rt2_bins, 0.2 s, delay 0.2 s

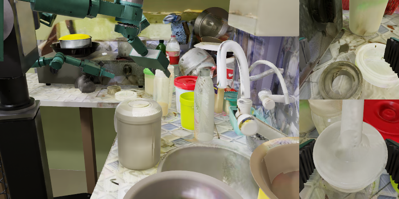R 554 100 206, 59 45 -67, 62 -78 1, 66. L 355 468 120, 93 -1 -38, 0 -100 1, 80. Camera 233 -1014 503, 22 91 -35, 97 -23 0

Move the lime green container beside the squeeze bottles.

0 128 128 128 128 128 128 12 128 128 128 128 128 128 0
